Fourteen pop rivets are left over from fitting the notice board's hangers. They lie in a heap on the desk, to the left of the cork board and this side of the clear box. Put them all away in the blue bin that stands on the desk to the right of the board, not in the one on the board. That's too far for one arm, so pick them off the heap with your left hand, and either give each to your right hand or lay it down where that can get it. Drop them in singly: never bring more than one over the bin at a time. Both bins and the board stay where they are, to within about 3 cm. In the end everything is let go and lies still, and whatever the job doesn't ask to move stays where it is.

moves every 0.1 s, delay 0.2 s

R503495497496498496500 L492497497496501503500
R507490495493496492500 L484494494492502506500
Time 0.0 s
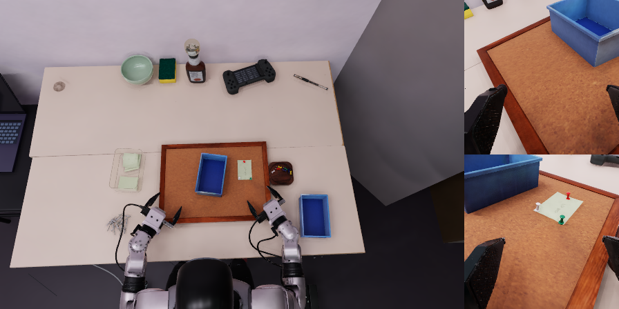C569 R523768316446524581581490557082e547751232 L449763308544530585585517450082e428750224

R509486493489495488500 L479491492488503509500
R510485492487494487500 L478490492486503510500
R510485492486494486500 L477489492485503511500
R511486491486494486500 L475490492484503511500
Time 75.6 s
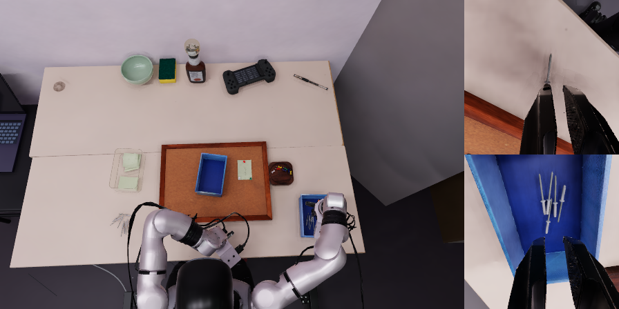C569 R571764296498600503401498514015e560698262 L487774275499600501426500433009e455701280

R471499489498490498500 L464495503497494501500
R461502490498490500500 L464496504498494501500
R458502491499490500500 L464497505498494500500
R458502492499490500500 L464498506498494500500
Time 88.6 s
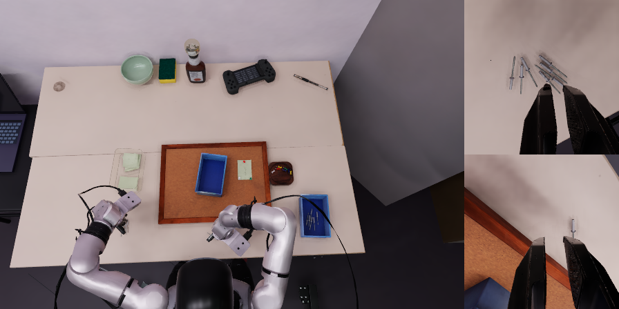C569 R494767281501600501434502425015e528694281 L410768290500600500576500435009e412698255

R489503498500495500500 L490502500499495500500
R491502500499496500500 L491502499499496500500
R492502499499496500500 L492502499499497500500
R492502500500496500500 L492503499499497500500
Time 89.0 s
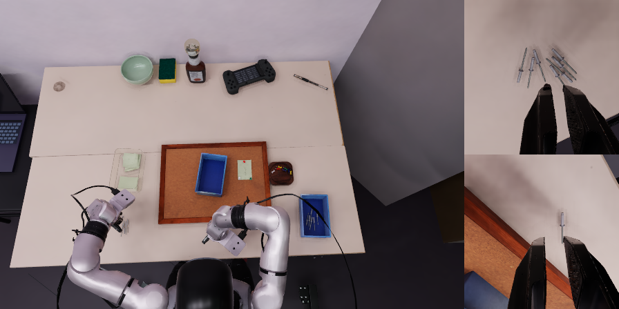C569 R490768280501600501439501421015e524694281 L406767291500600500580500440009e412699255

R492502499500496500500 L491503499499497500500
R493502500500497500500 L492503499499497500500
R496502500 L495502499
L498502498
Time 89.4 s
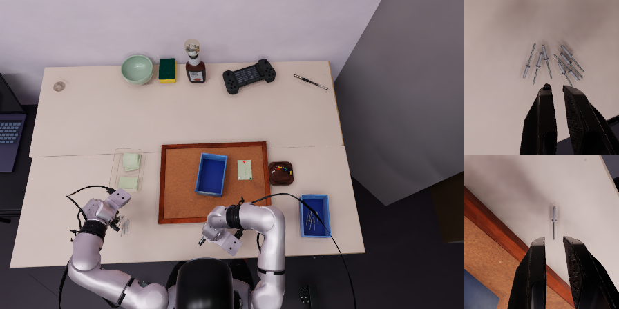C569 R487768279500600500443500418015e521695281 L404767292501600500583499444009e412699256

L499503497
L499503497
L499503497
L499502498
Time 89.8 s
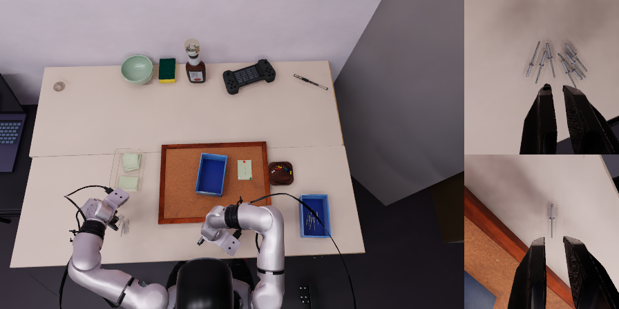C569 R486768279500600500443500418015e521695281 L403767292501600500584499445009e412699256

hold
hold
hold
hold
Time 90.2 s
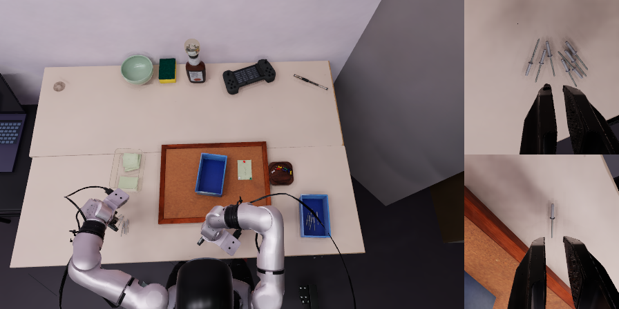C569 R486768280500600500444501417015e520695281 L403768291501600499583499445009e412700256

L495503500500508500500
L489506500500516500500
R502510498 L487512501500520501500
R503521496500498500500 L488516501500519501500
R503527496 L492521501501512500500
R503527498 L496524502501507500500
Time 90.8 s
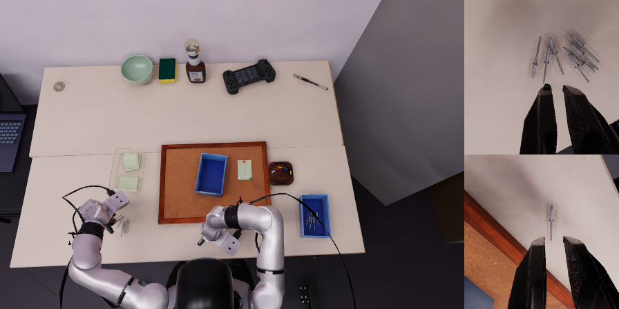C569 R486770279500600500444500417015e520697282 L400771291501600498572498431009e412701256

R502521500 L498519503
R501516502 L499513503
R501509503 L499507502
R501506502 L500506501
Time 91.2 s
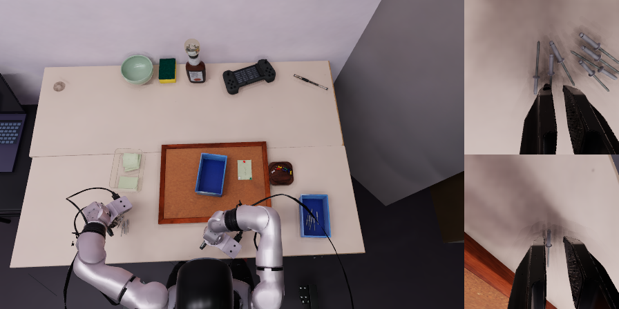C569 R487779277500600499445500416015e520704283 L399779290500600497565498424009e412706258

R501505501 L501506499
R501504501 L501503498
R501504501501500500484 L501503498500499499492
R501504501501500500484 L501502498500499499492
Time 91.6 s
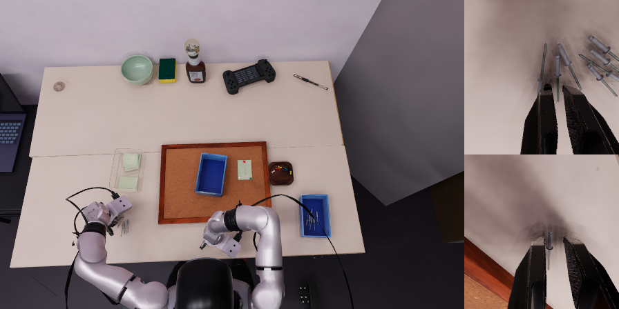C569 R487780277500600499446499416015e520704283 L398780291500600499566499425009e412707258

R504500504502501499495 L500498500
R504496505 L500495500
R504485504 L500484500
R502475500 L498473499
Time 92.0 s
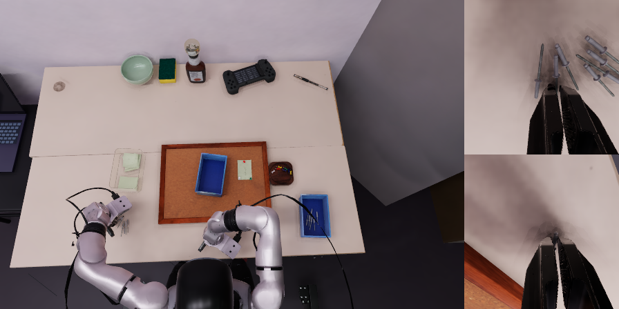C569 R486780277499600499446498416004e520704283 L399780291501600499566498425003e412706258

R500468497 L497468498
R500468496 L499469497
R500479495 L500480497
R500491495 L499491498
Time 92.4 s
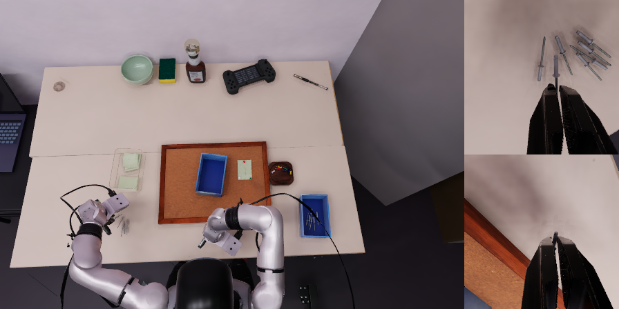C569 R487771279500600502445501417004e521698282 L399771292501600500566499425003e412702256

R500498497 L499498498
hold
L499498501
hold
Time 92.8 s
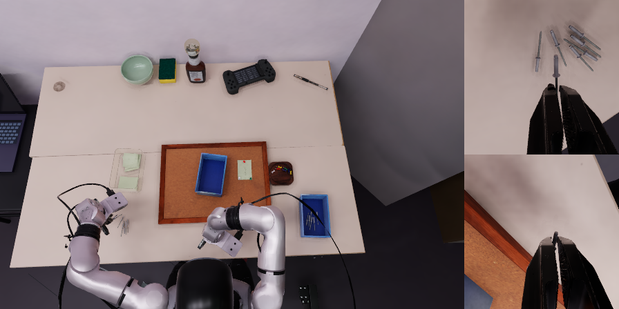C569 R487768278500600500445500416004e522695281 L399768291501600499566498425003e411700254

hold
hold
hold
hold
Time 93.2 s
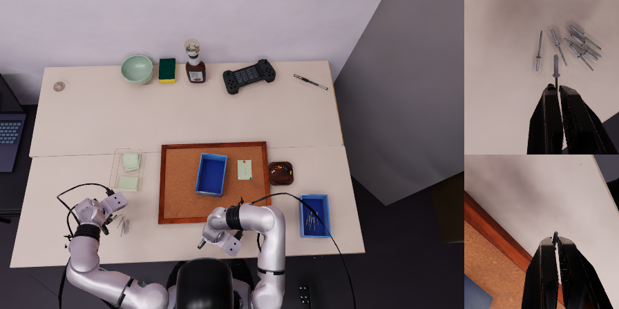C569 R487768278500600500445500416004e523695281 L399768291501600499566499425003e411699254

hold
R513498501500506500496 L514501498500505500498
R527497503500512500496 L527501496500511500498
R537497503500515499496 L539502494499515500498
R539499501499515499496 L542504492499516500498
R539500500499514499496 L541504492499515500498
R539500500499514499496 L542503493499514500498
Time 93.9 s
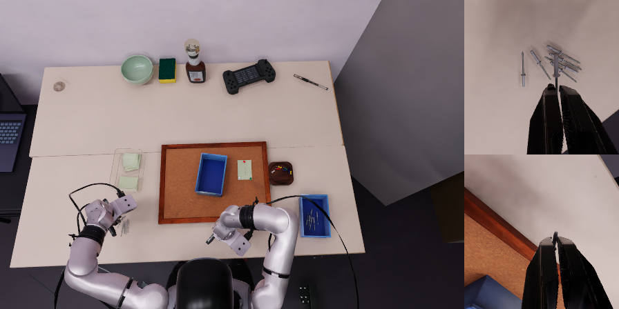C569 R496766280499600501433500425004e532693279 L408767290501600499557499418003e411698253

R540500501499513498496 L544502494500514500498
R540500501499513498496 L545502494500515500498
R540499501499513498496 L544502493500515499498
R540499501499513499496 L544502493500515499498
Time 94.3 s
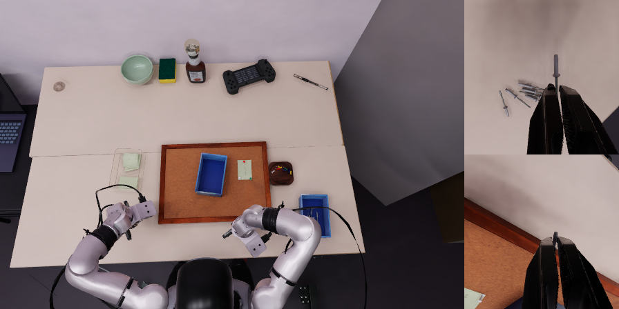C569 R510764282499600501420500441004e545692274 L421768288500600499543499410003e412697255

R539499501498512499496 L543501493500514499498
R540499502498512498496 L544501493499514499498
R541499503499513498496 L544501492499514500498
R541499502499514498496 L542501492500514500498
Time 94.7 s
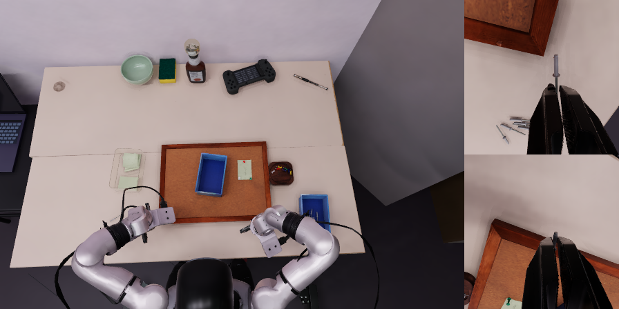C569 R523763283499600501410499456004e554691265 L435769286500600499527499404003e416697260

R541500502499514499496 L541501492500514499498
R541500503498514499496 L542501492500514499498
R541501503498514498496 L542502492500514499498
R542502503498514498496 L541503491499514499498
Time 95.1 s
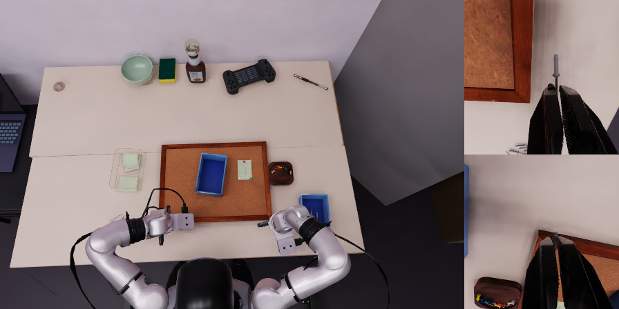C569 R537762285499600502404499473004e560692258 L450770285499600499510499400003e423699269

R543502502498515498496 L540504491499514499498
R543502502499514498496 L539505492499513499498
R542503502499517498496 L539506493500515500498
R542503502498520498496 L539507493500517500498
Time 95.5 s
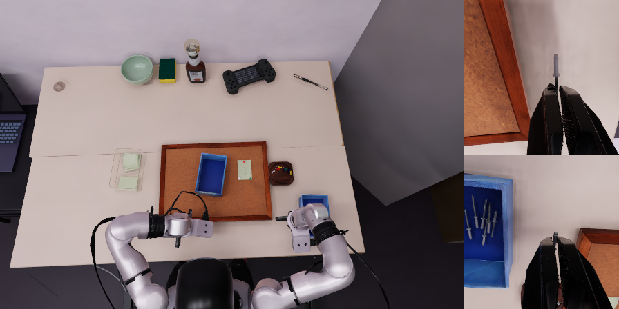C569 R551761287499600501400499491004e563693254 L465771282499600499491498400003e433701276

R542506502498522499496 L538510494500519499498
R541509502498523499496 L536514497501520499498
R532519501499523498496 L525516498501521499498
R522527501499523498496 L514516500501521499498
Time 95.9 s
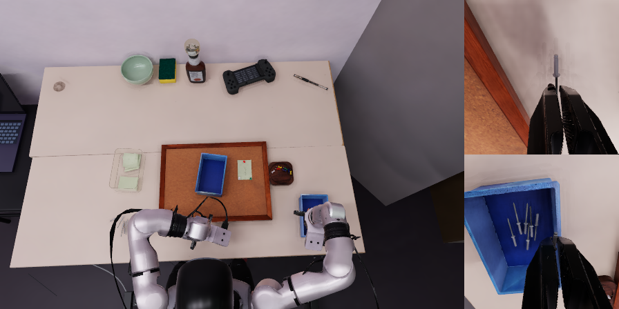C569 R564762289499600501401499515004e563695254 L478774280499600498471497404003e446704280

R510527500500522499496 L505511500500519499498
R506522501500520499496 L504508499500519499498
R504512500500513499514 L503503498500512499514
R504506499499506499512 L503501497500507500511
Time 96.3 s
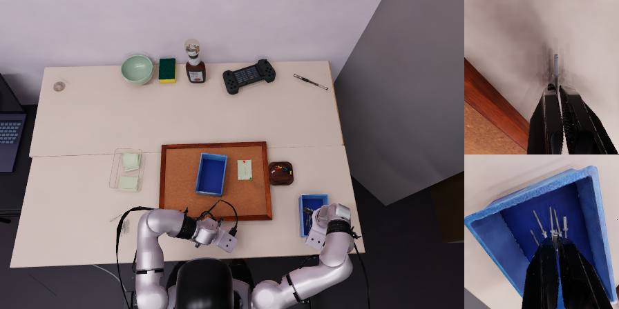C569 R570770289500600500408500540004e562698257 L482779280499600499450498413003e451705281

R504491497499496499508 L500492496499498500506
R504480496499489499500 L497485497499493500500
R496475494498482498500 L485481498499487499500
R486476492497479498500 L475481500499485499500
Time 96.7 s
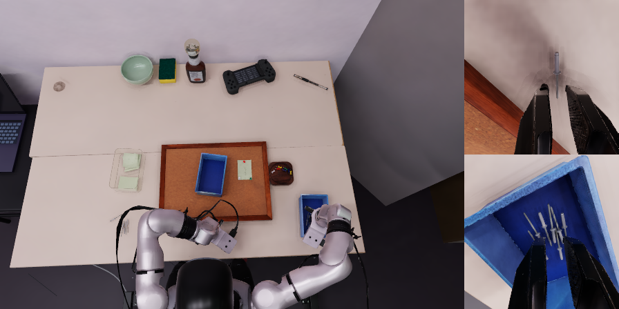C569 R570769290499600502410498544015e562698257 L482778281498600499447499415014e450704281

R474487491497477498500 L468485500499484499500
R468496491497477498500 L467490500499485499500
R463502492498479498500 L465493500499487500500
R461502494499482499500 L464495500499489500500
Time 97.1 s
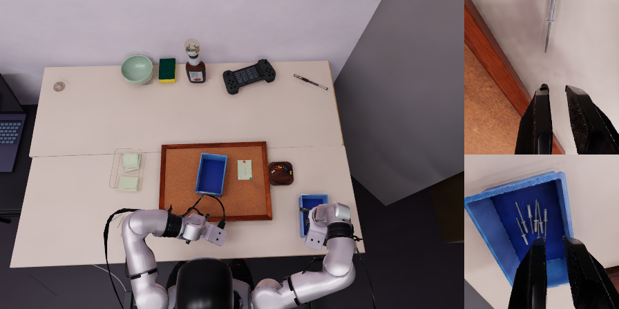C569 R564761289499600501402499521015e563694254 L472772283499600499467499406013e441700279

R460502494499484500500 L465496499498491500500
R460503494499485500500 L466497502499492499500
R458503495499485500500 L465498503499491499500
R459503495500485500500 L465499503499491500500
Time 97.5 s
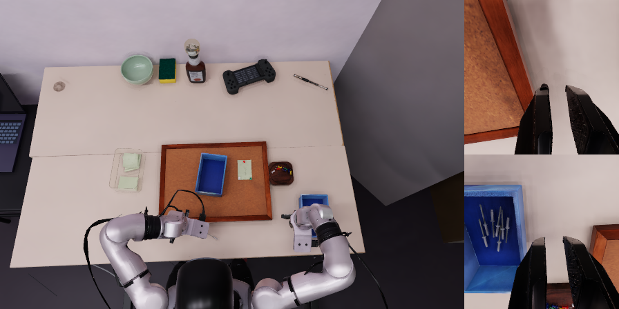C569 R551761287501600500400501499015e562693254 L458770284499600499485499401013e429697273

R460504495500485500500 L465499504500492500500
R460505495500485500500 L464500505500491500500
R460505495499486501500 L465500505500491500500
R461506494499486501500 L465500506500491500500
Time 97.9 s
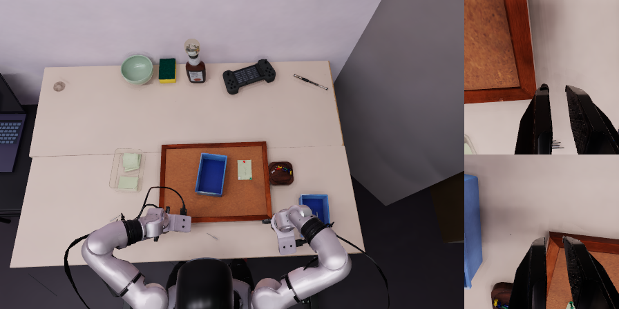C569 R536762285501600501402501479015e559692259 L444769286500600498500498400013e420695265

R460506495499486500500 L463500506500491500500
R461506495500486500500 L463500506500491500500
R461505495500487501500 L463501505499490499500
R461505495500487501500 L462502505499490499500
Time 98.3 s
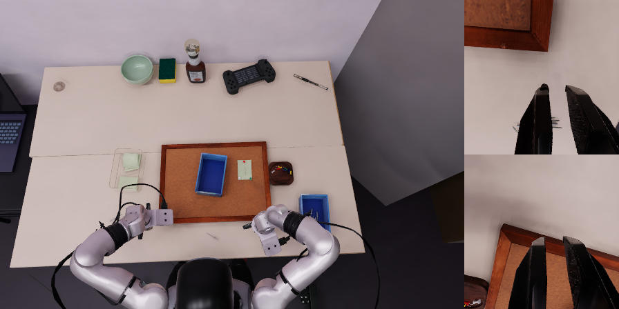C569 R522764284501600500408501461015e552692267 L430768288500600499514499401013e415695258

R461505495499487500500 L463501506499490500500
R462506495499484500500 L463501506499488500500
R464506497500482501500 L463500506500485500500
R477504499500488501500 L476501504500489500500
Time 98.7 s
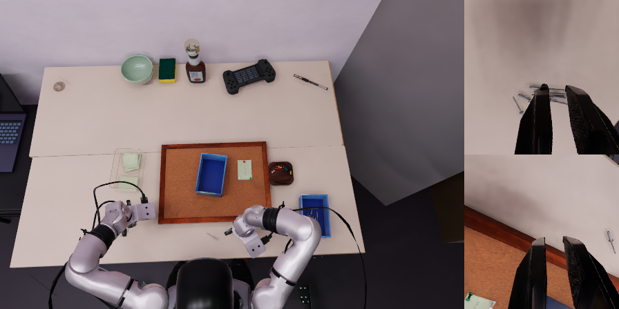C569 R506766281501600500419501441015e541692276 L415768291500600499530499405013e412696254

R479503500501489500500 L480500503500490499500
R479503499500488500500 L481501503499491499500
R477503498500487500500 L480501504499490499500
R486502501501492500500 L488501503500494499500
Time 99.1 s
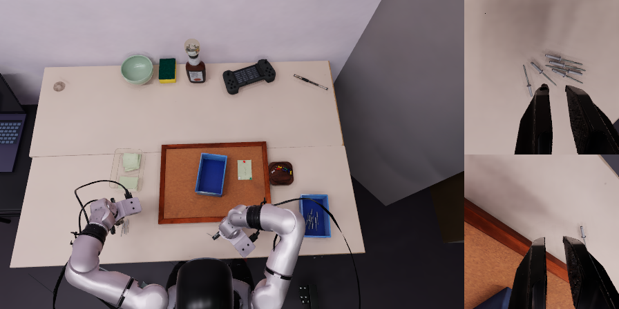C569 R498767280500600500428500431015e533693279 L406768292499600499543499410013e412697254

R488502501501494500500 L490501503500495499500
R488502501501494500500 L492501503500496499500
R488501501501494500500 L490501502500496499500
R490501501500495501500 L493501502500497499500
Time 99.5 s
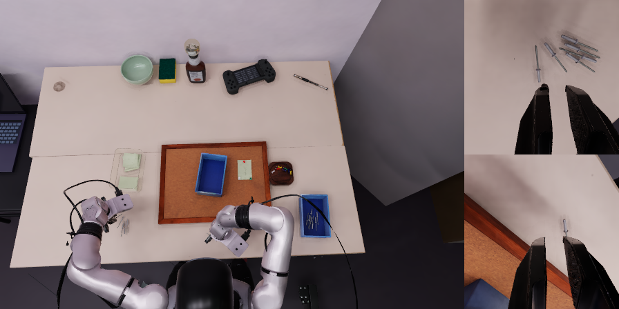C569 R492768280501600500436500423015e527694281 L400768293499600499550499414013e412699256

R491501501500496501500 L494501502500497499500
R491501501501496500500 L495501502
R492502500501496500500 L494501502500498499500
R493501500500497500500 L495501502500498499500
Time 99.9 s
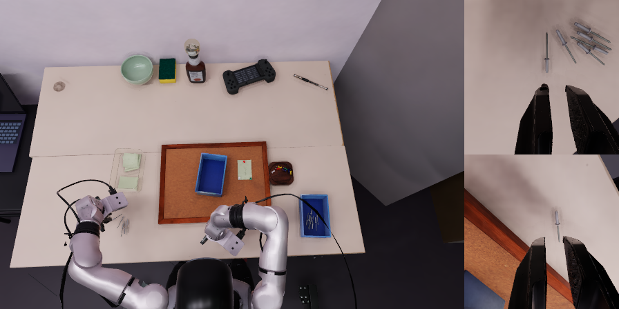C569 R488768279500600500441500419015e523695281 L397768293499600499555499416013e412700257

R496501501 L498501502
R498501501 L501502501
L502502500
L502503499
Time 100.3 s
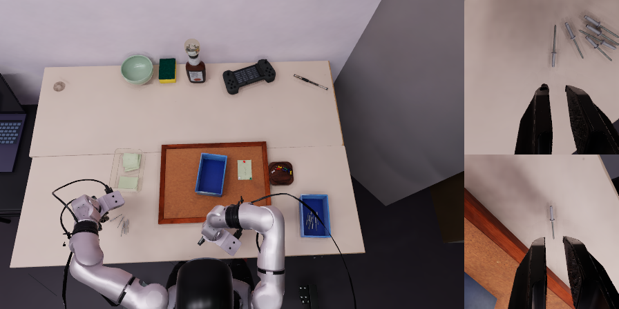C569 R487768279500600500443500418015e521695282 L395768294499600499557500418013e413701257

L502502500
L501502500
hold
hold
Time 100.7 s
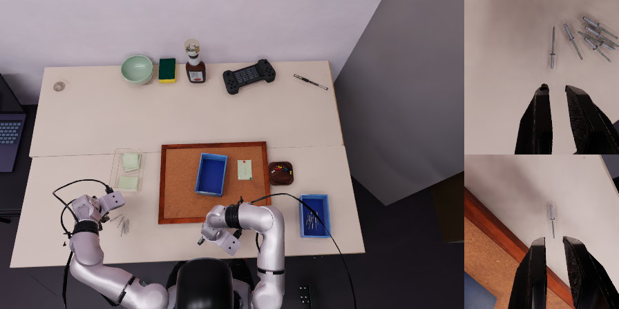C569 R486768280500600500443500418015e521696282 L395768294500600499557499418013e413701257

hold
hold
R501511498500495500500 L501510500
R502521496500491500500 L501521500
R502527497501491500500 L501526501
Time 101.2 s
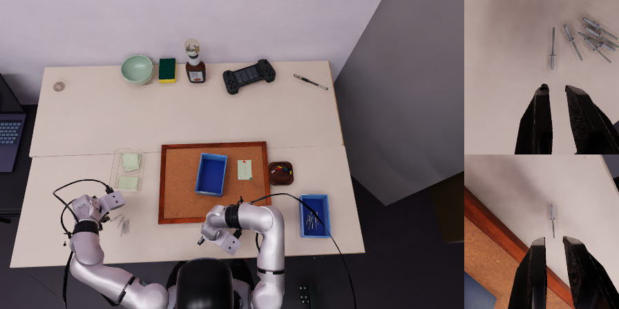C569 R486769279500600500444500417015e521696282 L395769294500600498556498417013e413702258

R503526500502493500500 L500525503
R503521502502496500500 L500519503
R502516503 L499514503
R501510503 L498507502
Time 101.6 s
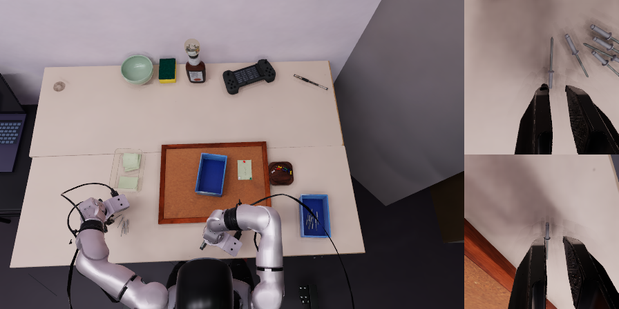C569 R487778277500600499452499412015e520703283 L396778293501600497556497417013e414706260

R501506502 L498504501
R502504501 L499503500
R501504501 L499503499
R501504501501501499484 L499503499500501501487
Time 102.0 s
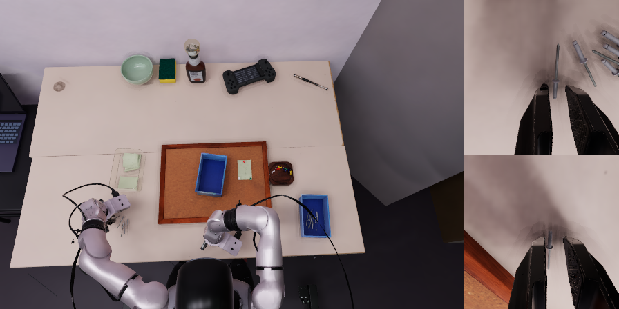C569 R487780278500600499454499411015e519705283 L396780294501600498557498418013e414708261

R502503501501501499484 L499502499500501501487
R504500505503501499500 L499499499
R504496505502502499500 L499495499
R504485503 L499484498
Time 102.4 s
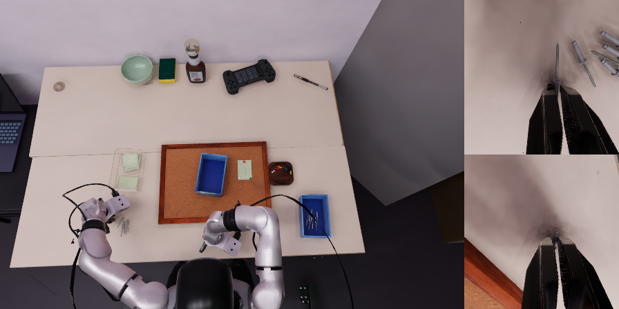C569 R486780277499600498454498411004e519704283 L396780294501600499557498418004e414708261

R502475500 L497474498
R501469497 L497469496
R500468496 L498470495
R501479495 L498481495
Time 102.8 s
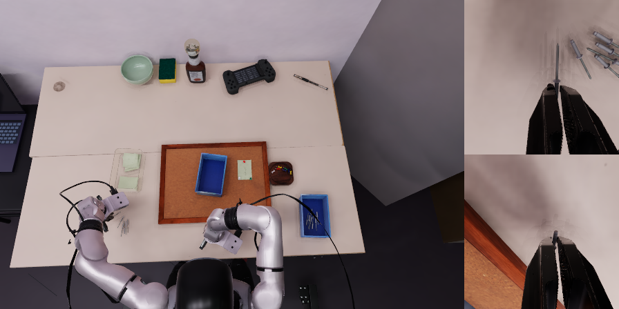C569 R487774280500600502452501412004e520700282 L397774295501600501556500417004e413704259

R501491495 L498493496
R501498497 L498499497
L498499498
L498499499
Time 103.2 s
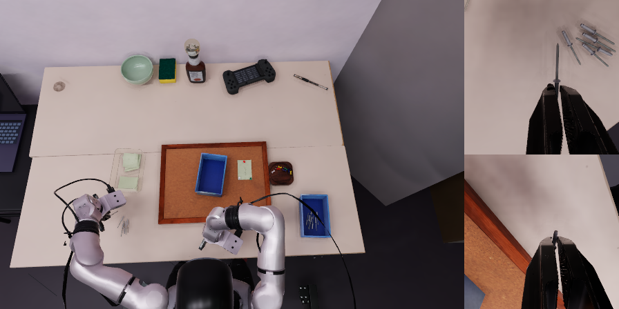C569 R487768278500600500453500412004e521695281 L397768294501600499556499417004e413700257

L498499499
L498499499
hold
hold
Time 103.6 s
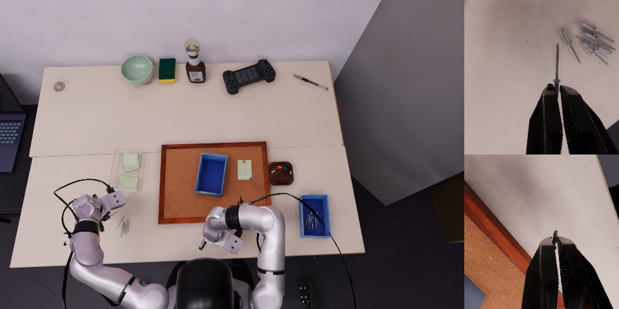C569 R487768278500600500453500412004e521695281 L396768294501600499556499417004e413700257

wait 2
R512499502500506500496 L514500498500504500497
R524498504500512500496 L527501495500509500497
R534498504500517500496 L538502492499514500497
R536500502499519499496 L540504490499516500497
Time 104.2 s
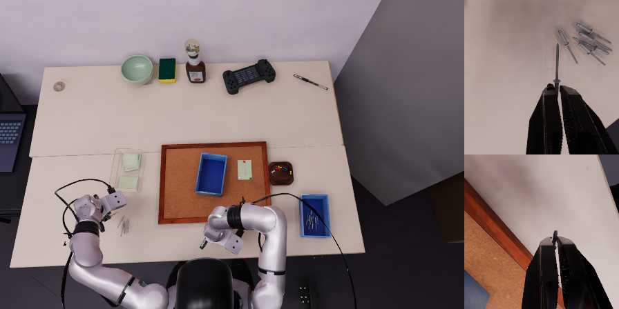C569 R489767279499600501449500414004e524694281 L398767294501600499554499416004e412699256

R537500501499518499496 L541504490499515500497
R537500502498516499496 L542504490499513500497
R536500502498514499496 L541503491499512500497
R537500502499513498496 L542502492500512500497
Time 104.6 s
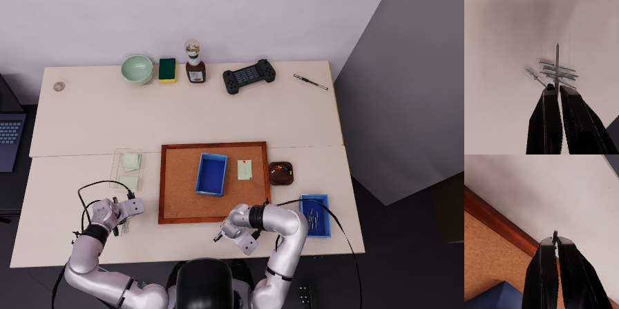C569 R502765282499600502430500428004e537693278 L412768291501600499539499408004e412696254

R538500502499513498496 L545502493500512499497
R537500502499512499496 L544502492500512499497
R537500503499512499496 L544501491499512499497
R537499504499513498496 L544501491500512499497
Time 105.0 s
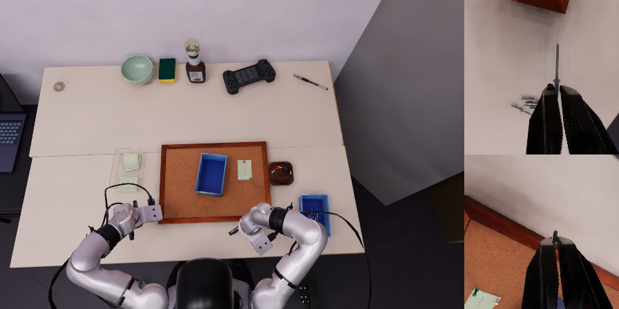C569 R515764284499600501418500443004e548692272 L426769288500600499525499403004e414695257

R537499505499513498496 L543501491500512499497
R538499505499513499496 L543501491500511499497
R539499505499513499496 L543501491499511499497
R539499504499513498496 L542501490499511499497
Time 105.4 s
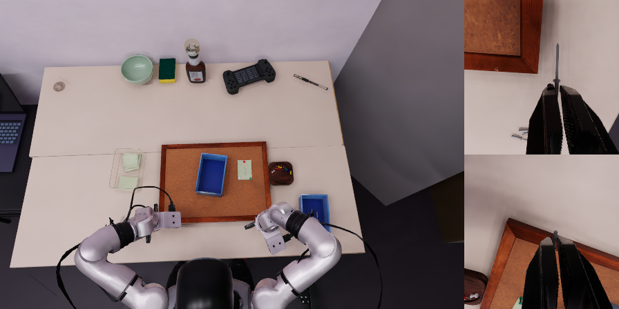C569 R527763286499600501409500458004e555692265 L440769286499600499511499401004e418695263

R538500504498513498496 L541502489499511499497
R539501505499514498496 L542502489499511499497
R539501505499514498496 L541502489499510499497
R540502504499515499496 L541504489499510499497
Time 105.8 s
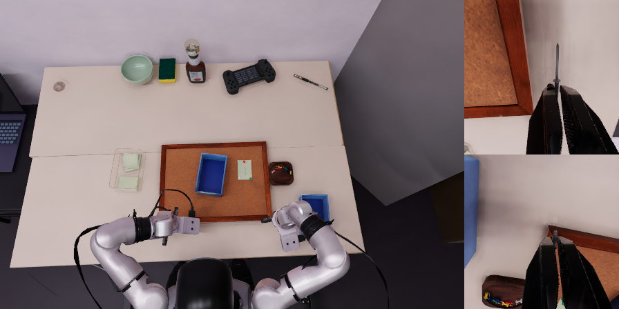C569 R540762288499600501403499475004e560692259 L454770284499600499496499400004e426696271

R540502504498515499496 L540505490499510499497
R541503504498514498496 L540505490499510499497
R540502504498517498496 L539505491499511499497
R541502504499520498496 L539506491499513499497
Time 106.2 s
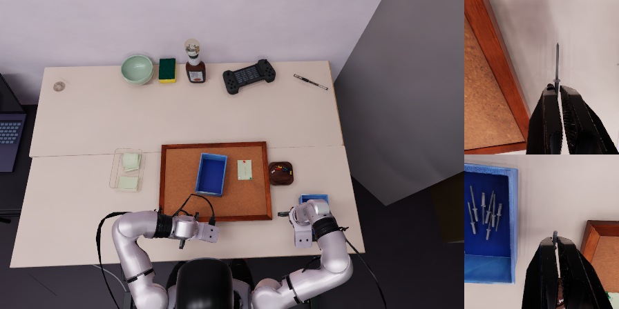C569 R552761290499600501400499493004e562694256 L469771281499600499482499402004e438699278

R539507504499522498496 L538511492499515499497
R538512503498522498496 L537514494500516499497
R528520502499522498496 L526516497501516499497
R520525502500522498496 L515516499500516499497
